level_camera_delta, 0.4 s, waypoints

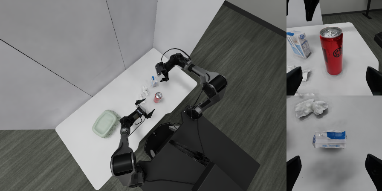R 130 715 396, -33 94 1, -28 -11 95, 98. L 42 744 158, 70 36 61, 63 7 -77, 98. Camera 875, 0 95 30, 100 0 0

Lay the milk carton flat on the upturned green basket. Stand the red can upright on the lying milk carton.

R490545498485502503501 L544521545496498495501
